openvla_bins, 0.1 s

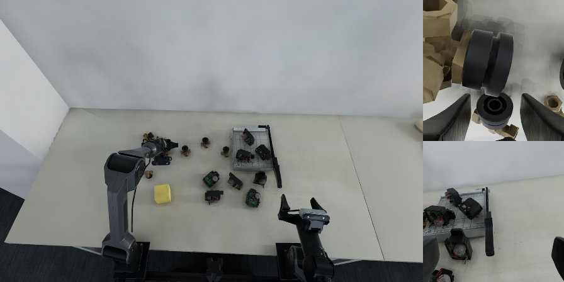R 303 207 803, 4 -65 76, 99 13 7, 99. L -248 18 1123, -17 -3 98, -99 -1 -17, 43. Camera 937, 0 -54 -84

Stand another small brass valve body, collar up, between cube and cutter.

128 128 128 128 128 128 255 128 128 128 128 128 128 109
